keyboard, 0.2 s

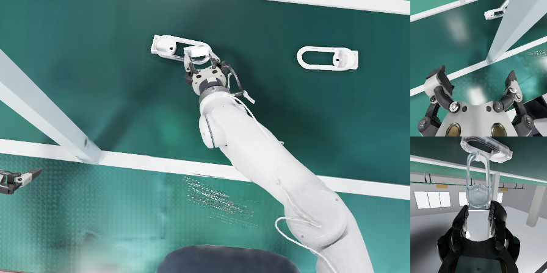R -13 1148 479, -23 47 85, -96 5 -29, 48. L -413 1061 213, 38 61 70, 88 -1 -47, 121. Camera 1312, 0 97 23, 100 0 0

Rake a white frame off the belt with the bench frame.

R> d1 f14 w1 x43
